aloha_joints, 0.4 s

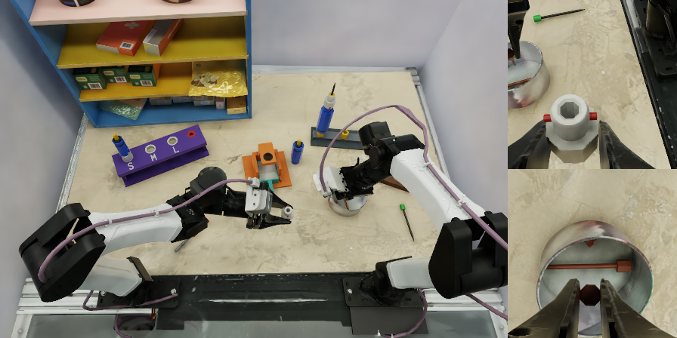R joints 11 77 56 -61 -26 -96, 231 -214 105, 2 46 -89, 95 26 16, 12. L joints -53 77 31 38 41 13, 143 -57 181, -7 -99 -11, -99 8 -12, 28. Camera -165 22 949, 49 0 -87, -1 -100 0
[-0.931, 1.342, 0.534, 0.659, 0.723, 0.228, 0.33, 0.184, 1.349, 0.969, -1.068, -0.452, -1.670, 0.14]

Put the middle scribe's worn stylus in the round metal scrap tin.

[-0.931, 1.342, 0.534, 0.659, 0.723, 0.228, 0.00, 0.143, 1.381, 0.944, -1.050, -0.446, -1.752, 0.00]
